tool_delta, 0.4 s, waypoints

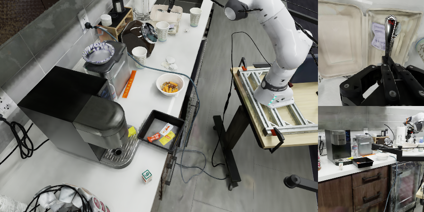R 71 697 1371, -26 97 3, -9 0 -100, 7. Camera 833, 0 80 60, 100 0 0

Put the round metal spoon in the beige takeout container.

R490503553500502503494
